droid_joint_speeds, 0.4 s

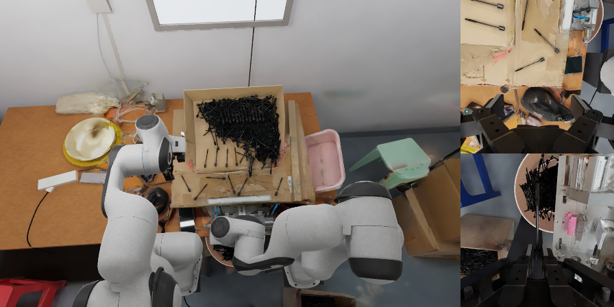R joints 67 -16 16 -168 4 138 -56, 48 -3 167, -1 -25 -97, 100 -1 0, 10. L joints 1 -40 0 -154 -1 112 44, 322 269 368, -3 -2 -100, -100 -3 3, 85. Camera -112 50 1322, 45 -2 -89, -6 -100 0

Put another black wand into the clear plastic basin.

[-0.04, -0.05, -0.06, 0.05, 0.01, -0.09, 0.06, 0.62, 0.00, 0.00, 0.00, 0.00, 0.00, 0.00, 0.00, 0.00]
